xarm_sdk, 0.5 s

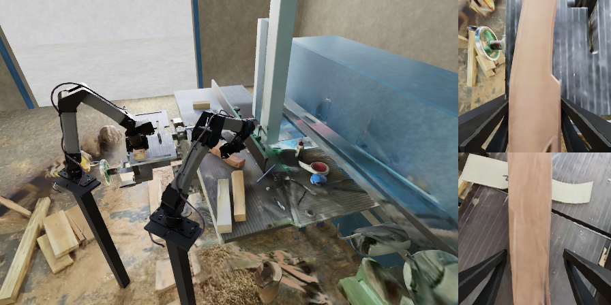R 508 -260 36, 20 48 -85, 94 -35 2, 82. L 304 186 40, 34 33 -88, 71 -70 1, 59. Camera -468 -782 832, 72 38 -58, 47 -88 0
right.set_servo_cartesian([507.6, -260.5, 35.5, 178.6, -31.3, 70.2])
right.set_gripper_position(779)
left.set_servo_cartesian([304.2, 185.7, 39.8, 179.4, -28.5, 45.5])
left.set_gripper_position(560)

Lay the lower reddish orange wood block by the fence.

right.set_servo_cartesian([503.2, -257.2, 17.4, 180.5, -30.6, 68.6])
left.set_servo_cartesian([299.4, 187.7, 30.4, 180.5, -27.9, 45.0])
left.set_gripper_position(814)
